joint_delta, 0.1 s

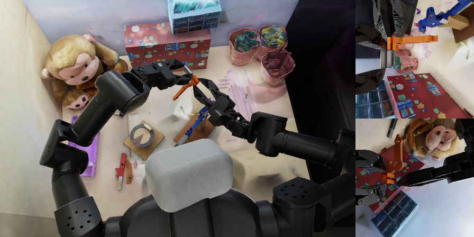R joints -45 -64 78 -124 -25 12 -28, 512 -96 278, 85 50 -16, 48 -63 61, 25. L joints -56 26 -43 -104 -131 -67 11, 553 -58 310, 42 -67 -61, 86 50 4, 41. Camera 6 15 1266, 35 -2 -93, -10 -99 -2

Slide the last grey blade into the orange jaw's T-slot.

R500500500500500500500475 L499503493503494509514459
